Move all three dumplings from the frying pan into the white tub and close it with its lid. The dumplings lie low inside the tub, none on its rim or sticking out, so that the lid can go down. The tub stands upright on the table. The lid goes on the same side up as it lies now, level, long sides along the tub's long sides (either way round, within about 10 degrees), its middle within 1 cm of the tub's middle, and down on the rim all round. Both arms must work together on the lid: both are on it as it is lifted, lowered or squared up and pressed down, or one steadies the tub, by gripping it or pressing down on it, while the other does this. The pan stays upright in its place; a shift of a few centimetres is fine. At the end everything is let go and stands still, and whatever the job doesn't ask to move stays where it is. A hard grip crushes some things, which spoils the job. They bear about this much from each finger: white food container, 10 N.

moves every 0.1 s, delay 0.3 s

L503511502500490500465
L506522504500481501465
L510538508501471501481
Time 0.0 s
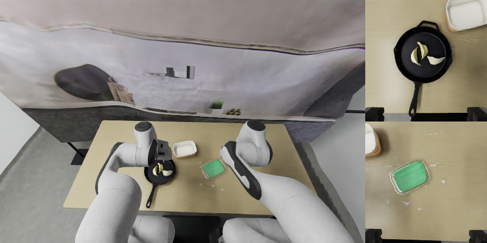C551 R570702343499600500600501497078e568617228 L460706343502600496600498497079e457616233

L512544510501463501500
L513548511501460502508
L514549511501460502500
L514549511501460501500
L513549510501459501500
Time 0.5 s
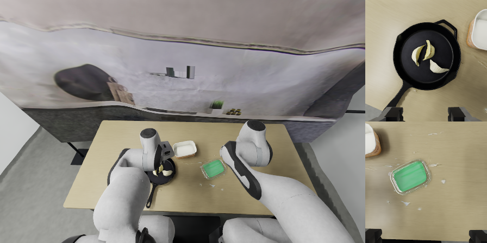C551 R570702343499600500600501497078e568617228 L464724346502600497585500553043e460613246

L512543510501463502500
L512540510501467502500
L509531508500474501500
L506526507500480501500
L504516505501486501500
